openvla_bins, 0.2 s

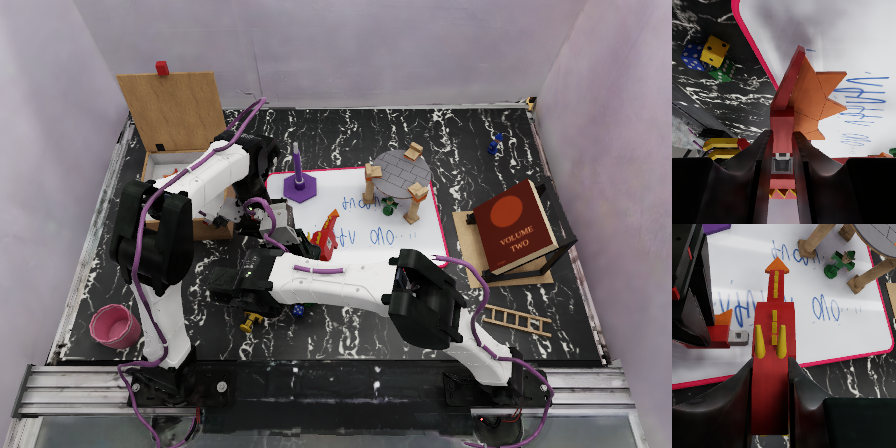R -51 49 881, 26 -57 78, 91 -12 -39, 20. L -98 38 947, 21 71 67, 19 -70 68, 17. Camera 930, 1 -51 -86

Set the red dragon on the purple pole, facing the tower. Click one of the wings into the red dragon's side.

128 128 128 128 128 128 0 128 128 128 128 128 128 0
